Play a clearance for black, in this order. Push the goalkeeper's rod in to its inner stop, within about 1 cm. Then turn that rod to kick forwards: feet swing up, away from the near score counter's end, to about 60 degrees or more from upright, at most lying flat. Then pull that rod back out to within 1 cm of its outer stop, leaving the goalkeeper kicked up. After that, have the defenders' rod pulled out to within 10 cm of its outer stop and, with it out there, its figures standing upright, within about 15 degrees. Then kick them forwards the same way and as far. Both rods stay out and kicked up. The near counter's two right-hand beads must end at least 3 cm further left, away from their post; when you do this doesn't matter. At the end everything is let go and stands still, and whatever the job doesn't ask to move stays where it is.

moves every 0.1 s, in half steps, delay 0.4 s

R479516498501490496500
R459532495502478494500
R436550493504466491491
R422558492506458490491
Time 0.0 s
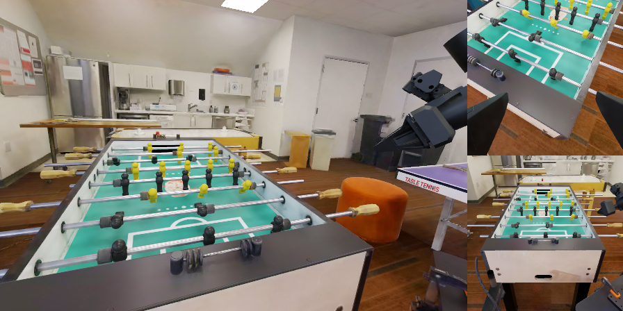C514 R573518357440565547562501579087

R411566492507452488492
R409570491506450485500
R408570488508450486491
R408570488508450486500
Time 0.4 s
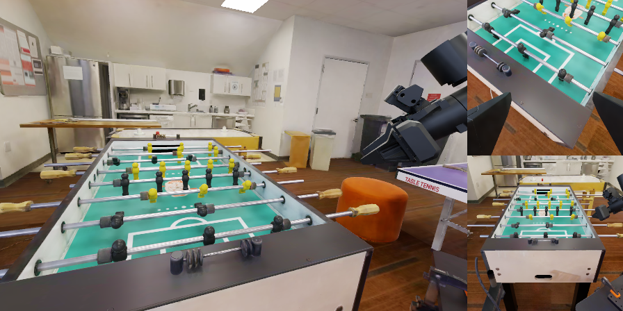C514 R564525357436567538548496588077

R407568490507450488491
R409566491507450488500
R412566490507452488492
R416564489507454488500
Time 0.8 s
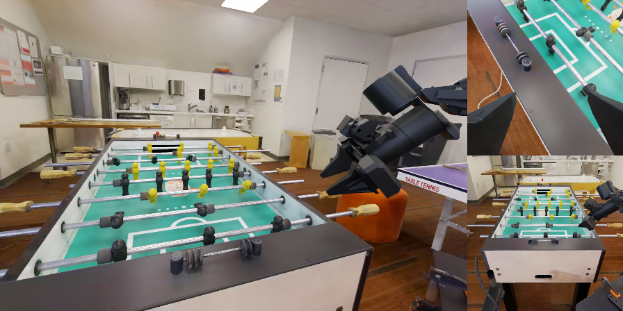C514 R548538355434572520519491598071

R430550493505462491494
R445540494503470493500
R471522497501484496500
R490506498
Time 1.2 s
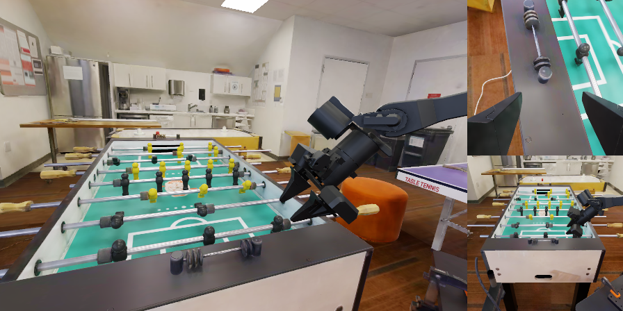C514 R528554352438578498480486597058

hold
hold
hold
hold
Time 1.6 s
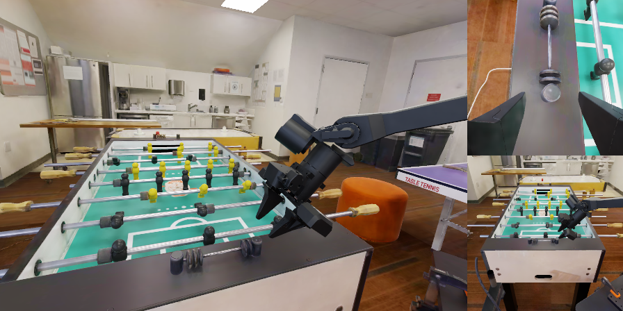C514 R519562351443581489462486592052

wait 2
R482524497
R464548495499500497500
R460558493499500497494
R462556494499500497494
R473536498500500500495
R484520498
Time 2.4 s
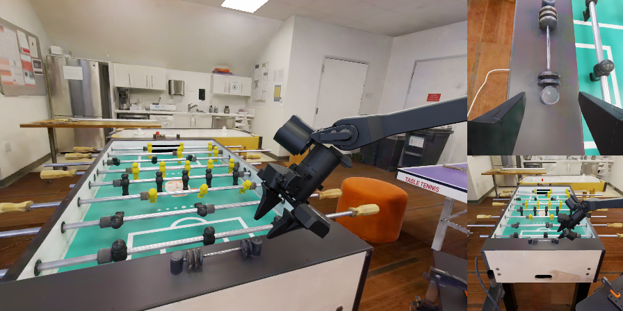C514 R518562351442581489462486592052

R494508500500500500483
R497502501500500500483
hold
hold
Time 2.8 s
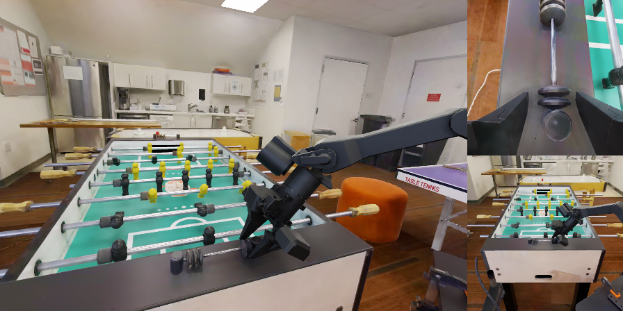C514 R511574349444582488462488592046

hold
hold
R492500499500500500494
R481502493500500500494
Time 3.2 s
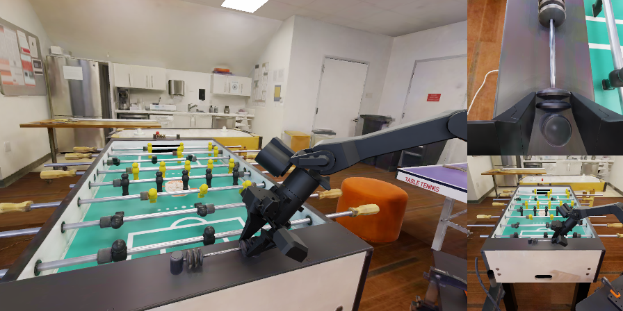C514 R510574349444582488462487592032

R472498489500500500494
R468498488500500500505
R466498489
R464498486
R479496492502502501521
R496498499500500500521
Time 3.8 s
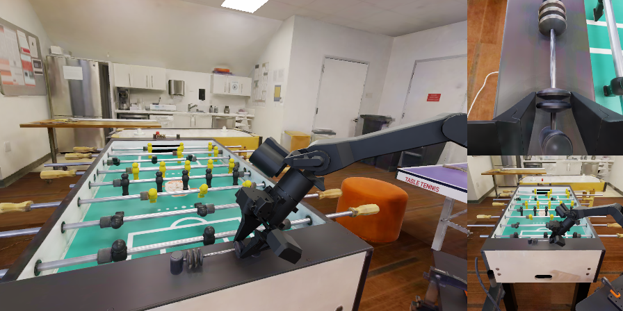C514 R506574348444582488462488592031

R502498501500500500513
hold
hold
hold
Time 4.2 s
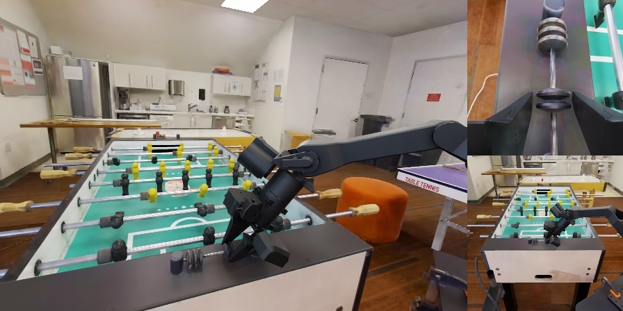C514 R501574346444582488462487592047

hold
R518476503
R536450505
R564440522503502497500
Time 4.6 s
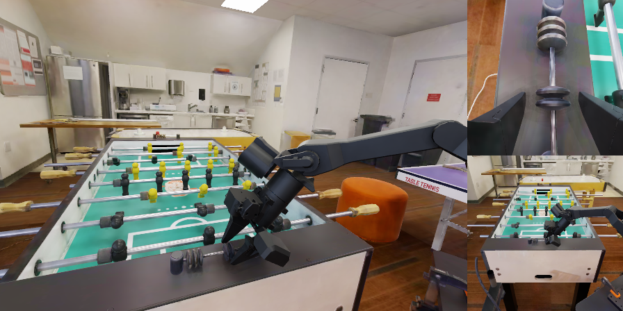C514 R501574346444582488462488592052

R585448537507502494500
R603468556511504489500
R613486569515504484500
R616492577517506483500
R616492577517506483500
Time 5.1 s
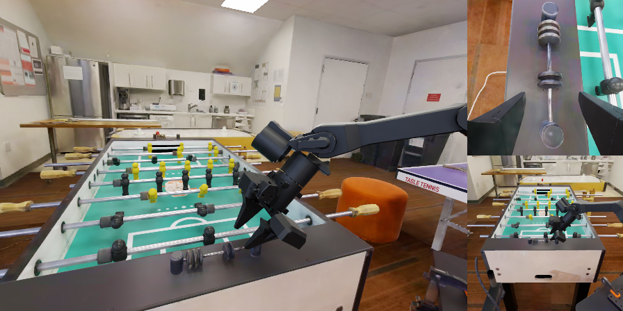C514 R510565349445583489463487592052

R615490574517506483500
R615492574517504483500
R615492576516504485500
R615494576515506484500
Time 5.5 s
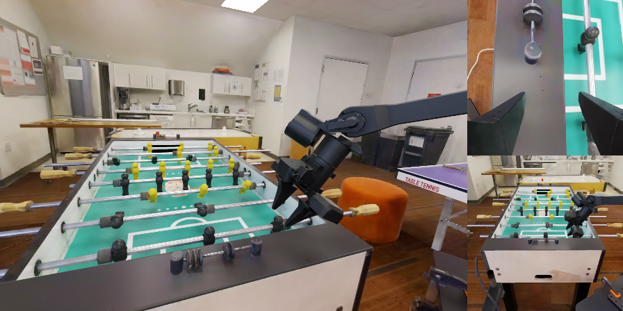C514 R532561363453588500464481591052

R615500576515506484500
R616506577515506484500
R615512576514506486500
R614516578513506488500
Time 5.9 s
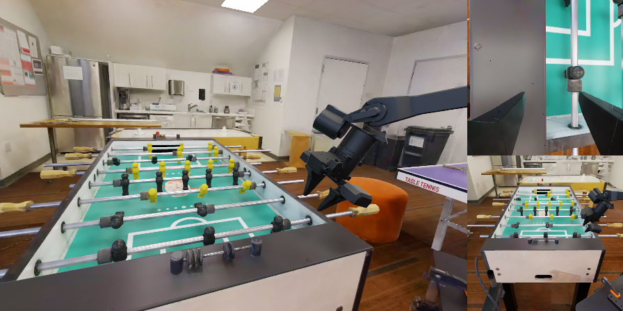C514 R552559376461592510464475590052

R612518577513506488504
R612522577513504488500
R612526577512504490506
R612526577512506490500
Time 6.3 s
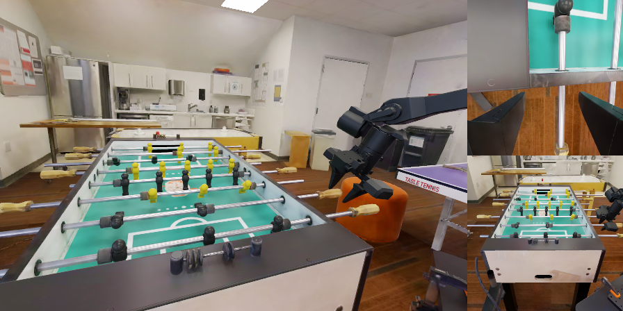C514 R577560393472594521465470589052

R609526574511506489500
R605524572511504489500
R589520559509504493500
R571516549509504493500
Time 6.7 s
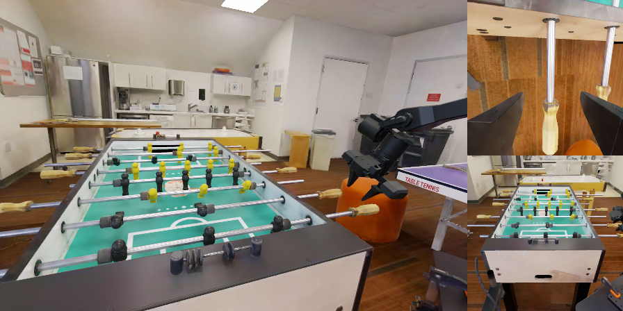C514 R597564406479593529465465587056

R537508527504502495500
R511502511
hold
hold
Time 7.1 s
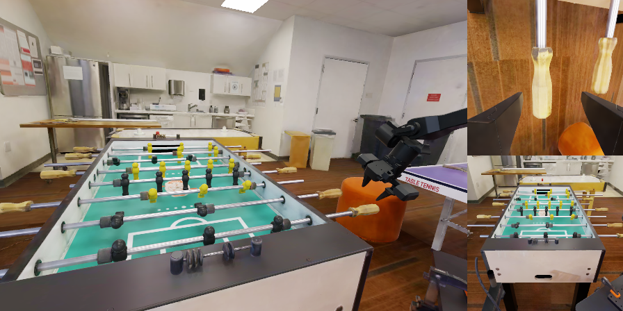C514 R619569421486592537466461585058

hold
hold
R506530507492502493500
R513560518487506484500
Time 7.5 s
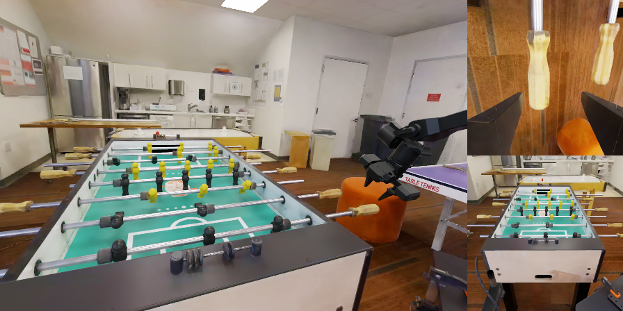C514 R622570424488592538466460585058

R517578524484506479500
R519582524484506479500
R509566521492504488500
R504556517
R501536513500500500495
R501522509500500500495
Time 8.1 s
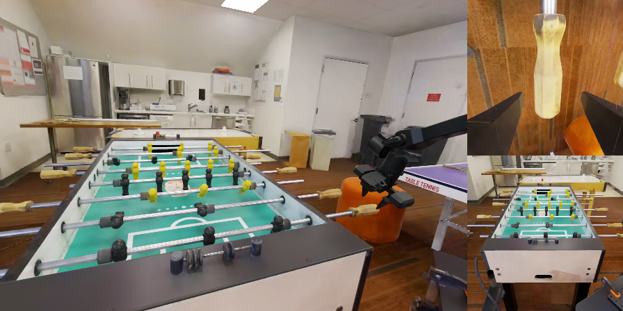C514 R624580426497595531465470589058

R501508503500500500492
R501500503500500500492
R500500500500500500492
R500500500500500500492
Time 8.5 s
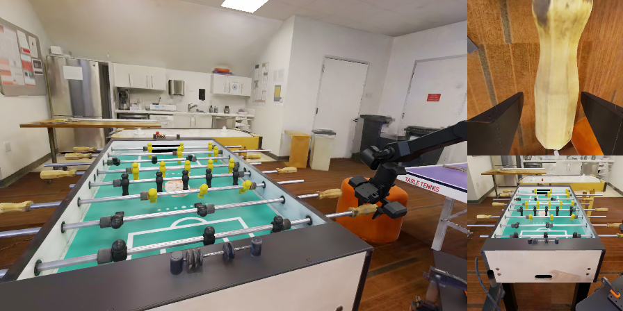C514 R625592430502596527465475590053

R501500498500500500492
R500500500500500500495
R505492498
R503496497
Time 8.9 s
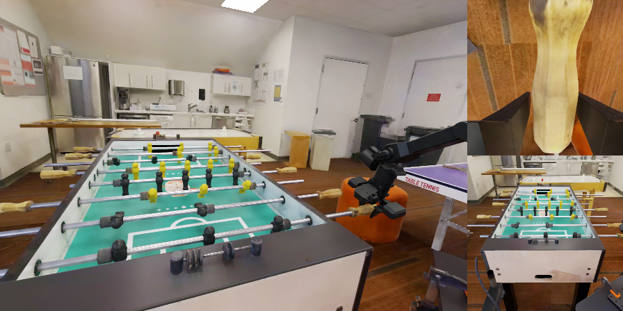C514 R625592430502596527465475590039

hold
R491498495500502500495
R480498490500500500506
R458500482
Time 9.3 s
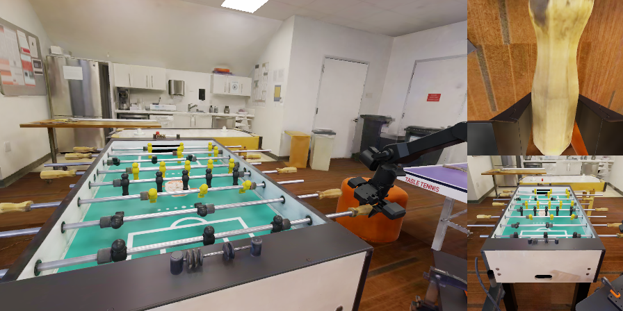C514 R625593430501596528464474590034

R439498475
R420500467
R414500463
R432498472
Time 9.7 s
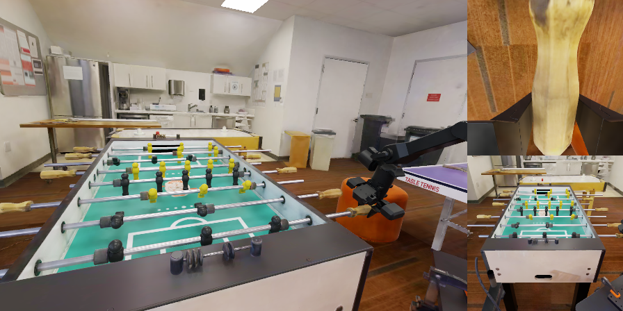C514 R623593430501596528464474590033

R450500479
R471498487
R478498490
R487496495509500504500
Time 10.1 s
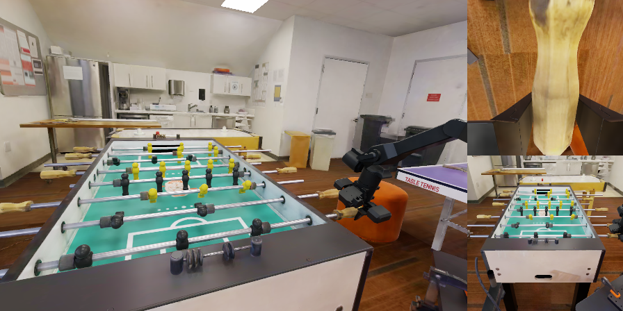C514 R607593424501596528464474590033

R496496499521500508500
R501500498532500512500
R501496503541502516500
R499496502545500517500
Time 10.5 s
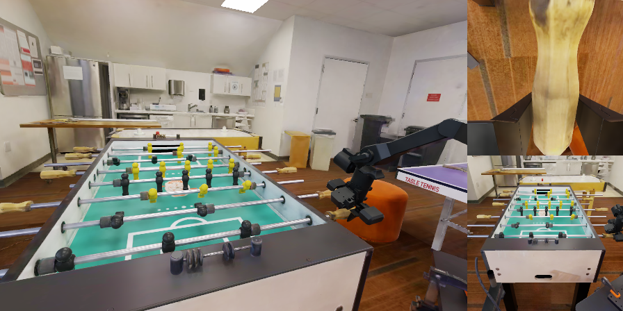C514 R601593421501596529464473589033

R500496500545500517500
R502494501545502517500
R503494499545502517500
R501494498547500516500
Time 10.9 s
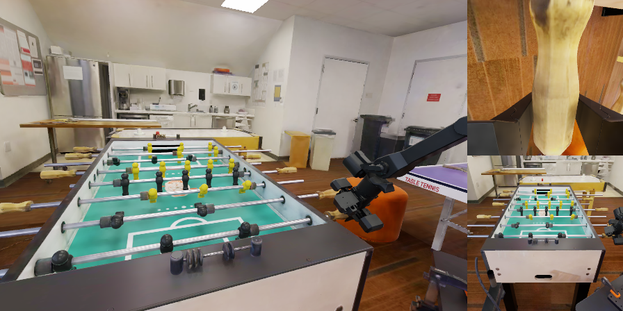C514 R600592422492585551468449580033

R503496497547500516500
R500500500500500500500
R500500500500500500500
R498512499487500495500
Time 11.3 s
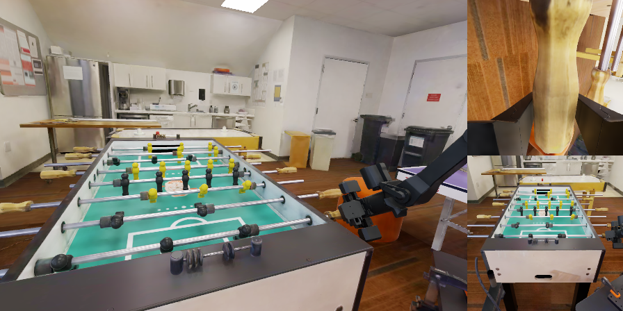C514 R600591422484565574476425561033

R498484512524500509500
R498500510522500510500
R503512497507500505500
R500506500
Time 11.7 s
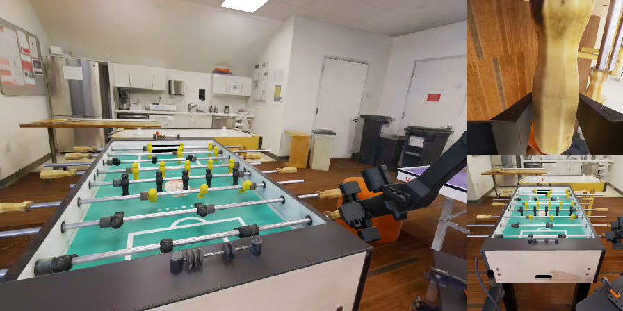C514 R600591423483563576476423559034

R504506495
R504506495
R502510494
R503510493
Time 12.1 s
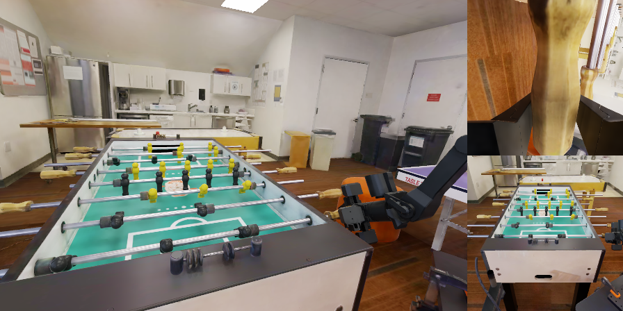C514 R599591423481555581478417551033

R503510493
R502508494507500503500
R504508495518500505500
R503504497525502507500
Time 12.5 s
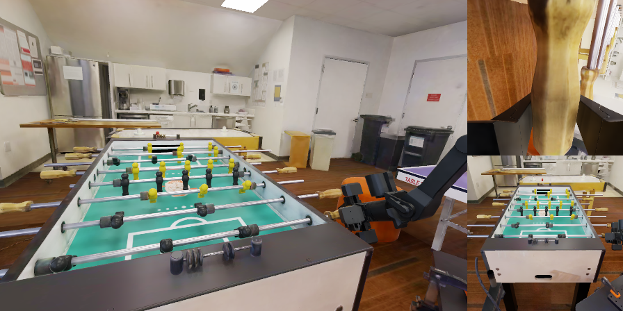C514 R599591423480555581478417551033

R503504497524502509500
R504504495524500509500
R506504496526500510500
R503504497524500509500
R503502497522500509500
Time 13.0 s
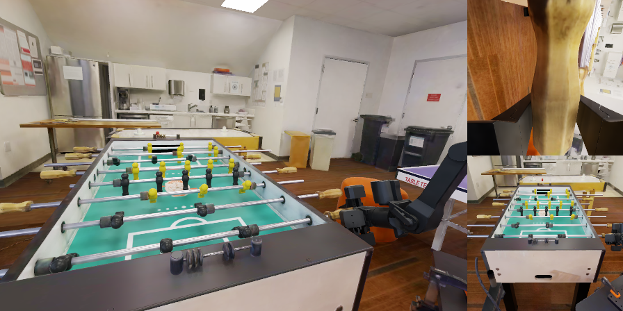C514 R599591423478542588483410539033

R504506495511502504500
R502510494
R501508496
R503508497
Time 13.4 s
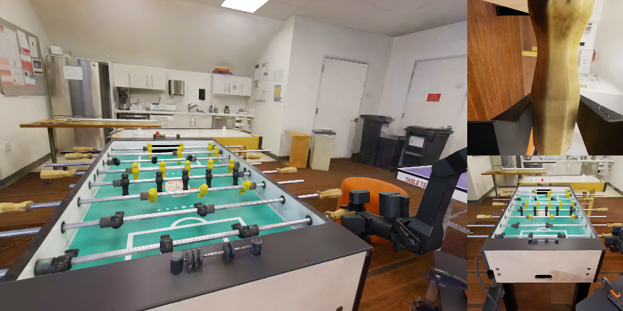C514 R599590424475523594490403521033

R503508497
R503508497
R501508496
R503508497
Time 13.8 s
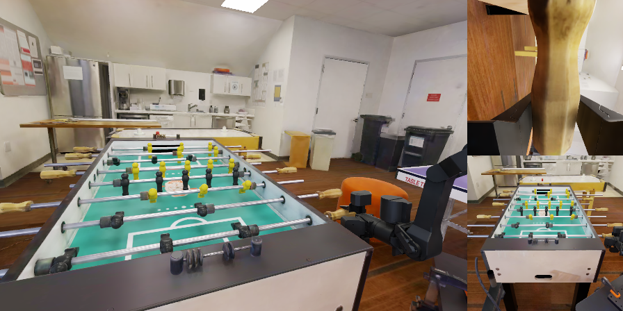C514 R599589424475519595491402517033

R503508497
R503506497
R501508496
R503508497
R503508497
R533508508
R563508520
R597508533
R612508536499502497500
R616508538
R618508539
R601508532
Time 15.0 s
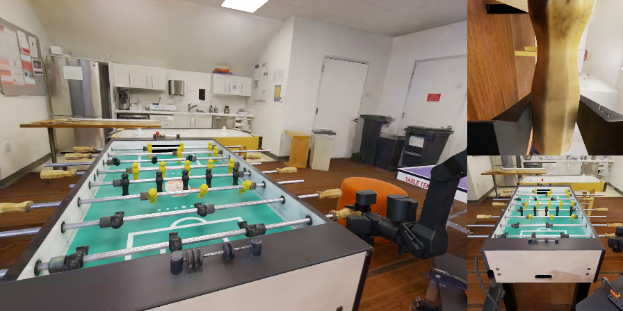C514 R606589426475519595491402517033

R584506528
R557508518
R539506511
R524508505
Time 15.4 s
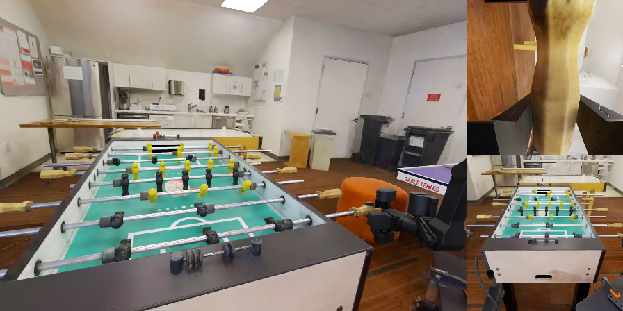C514 R628589435475519595492402517033

R520508503496500499500
R515510501496500499531
R509508499498500499531
R503508499498500499520
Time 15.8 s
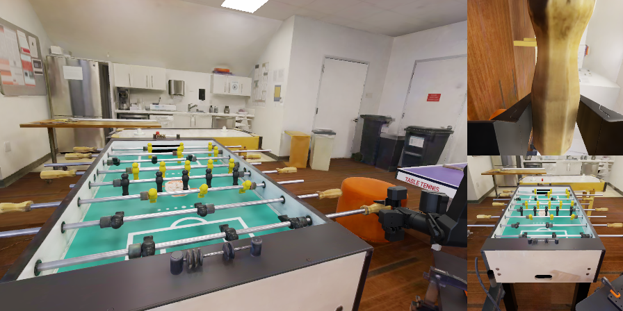C514 R639589439475519595492402517033

hold
hold
hold
R506496472
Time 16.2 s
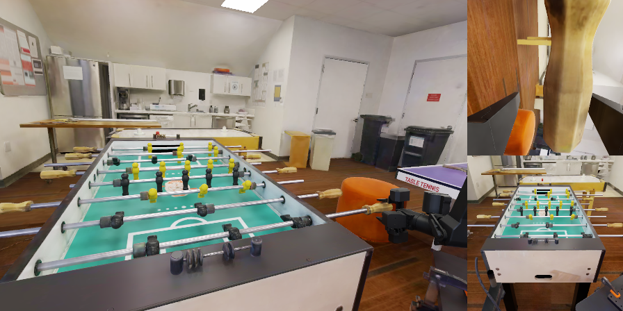C514 R642592439476521595491402520065

R514492446
R505458446500502500500
R493424461
R476402484500504500500
R468396499498506499500
R449412528492506499505
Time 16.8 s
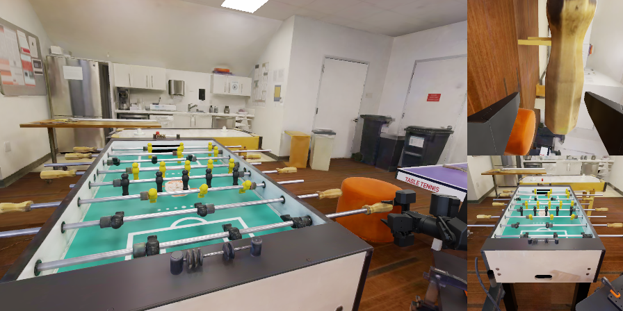C514 R643590432476521595491402520064

R430430548486504497505
R419458566483502494509
R417476571481500493506
R418484574481500493510
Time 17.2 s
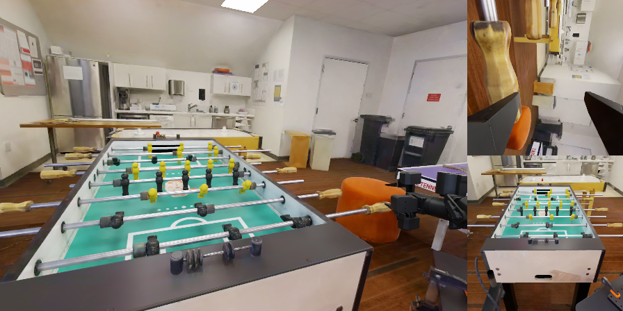C514 R638571431479522595491403521065

R418486574481500493506
R429488563483502494507
R440490552484500496500
R468496527493500497500
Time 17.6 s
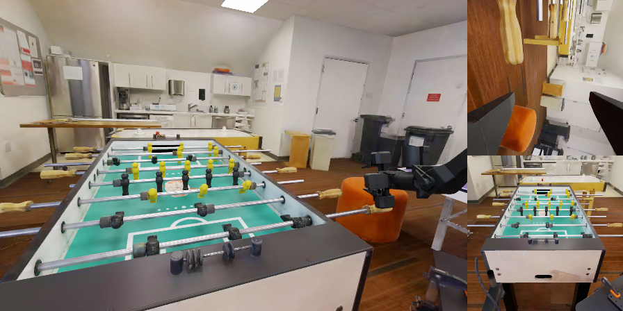C514 R622563444481534592487406532075

R493498508
hold
hold
hold
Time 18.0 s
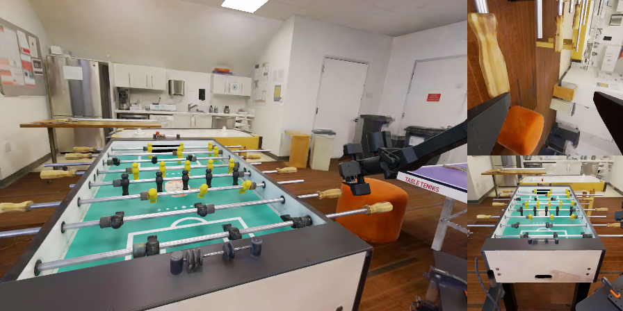C514 R608562455482545587483411542083

hold
R495500513509506504500
R493502525519510505500
R488504536529514507500
R484506541536518507500
R488526538529514507500
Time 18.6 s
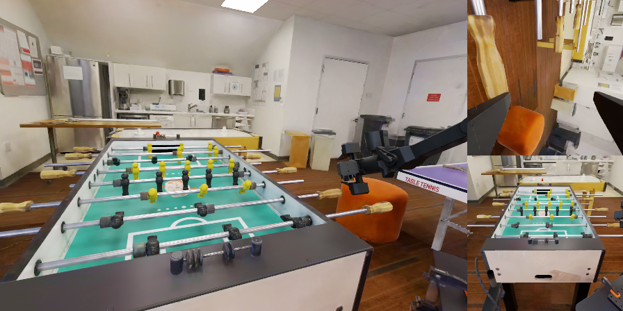C514 R608562456483545588483411542083

R491544529519510505500
R494546517509504504500
R497540507
R496532505
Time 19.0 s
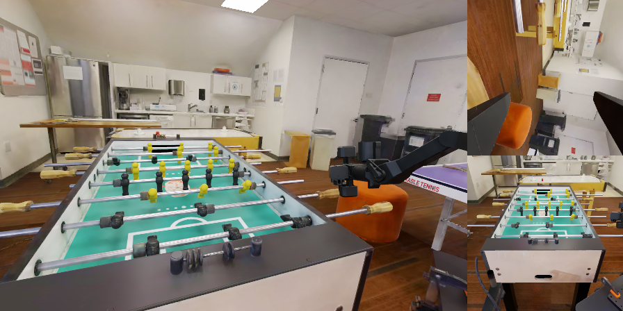C514 R606563462490528595489404527083

R499532504
R527522513
R558516522
R583514529
